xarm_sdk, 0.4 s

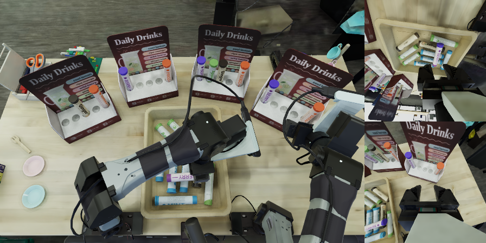R 275 -365 187, 69 -18 -70, -25 -97 0, 49. L 169 -29 152, 4 7 -100, -99 -13 -5, 45. Camera -13 3 844, 43 1 -90, 0 -100 -2
right.set_servo_cartesian([274.8, -364.6, 186.7, 179.7, -45.3, -14.4])
right.set_gripper_position(449)
left.set_servo_cartesian([169.0, -29.0, 152.3, -177.0, 3.4, -82.4])
left.set_gripper_position(411)

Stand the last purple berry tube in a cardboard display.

right.set_servo_cartesian([264.6, -363.9, 189.6, 179.8, -44.6, -13.4])
right.set_gripper_position(460)
left.set_servo_cartesian([152.9, -29.9, 139.2, -179.7, 8.0, -86.4])
left.set_gripper_position(398)
